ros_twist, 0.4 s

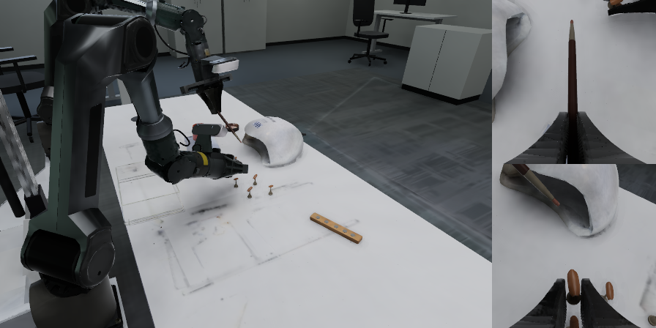R 361 -48 58, 82 36 -44, 48 -86 20, 10. L 379 93 161, 11 -31 -94, -96 -29 -2, 6. Camera 58 -661 458, 42 76 -50, 88 -48 0

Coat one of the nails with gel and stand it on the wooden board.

right_twist: {linear: {x: -0.001, y: 0.000, z: -0.002}, angular: {x: 0.00, y: 0.00, z: 0.00}}
right_gripper: {position: 0.000}
left_twist: {linear: {x: -0.018, y: -0.024, z: -0.005}, angular: {x: 0.01, y: -0.01, z: -0.01}}
left_gripper: {position: 0.000}
